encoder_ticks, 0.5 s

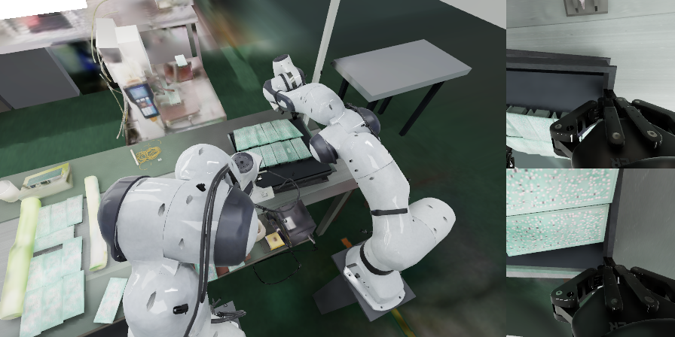R joints 11 64 -26 -48 7 102 87, 758 -395 102, -13 -28 -95, 99 -8 -11, 3. L joints -40 11 7 -145 17 178 -49, 452 -2 104, 32 -16 -93, 7 99 -14, 3. Camera -52 179 956, 55 -22 -81, -38 -93 0
2173,2781,1748,1500,2127,3213,3036,3,1596,2177,2132,395,2237,4071,1494,3

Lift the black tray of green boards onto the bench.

2173,2775,1746,1503,2126,3208,3034,0,1599,2168,2128,395,2235,4069,1499,0
